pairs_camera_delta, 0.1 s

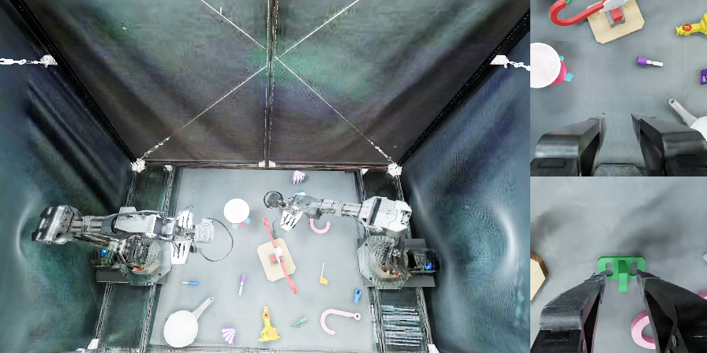R 112 189 1257, -4 43 90, 51 -77 38, 28. L -205 213 938, 38 41 83, -1 90 -44, 23. Camera 1240, 1 -44 -90

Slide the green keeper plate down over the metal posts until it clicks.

R: position x=+3 y=+2 z=+6 rotation rx=-0.2 ry=+0.5 rz=-0.4 grip=+1 | L: position x=+0 y=+0 z=+0 rotation rx=-0.1 ry=-0.1 rz=+0.0
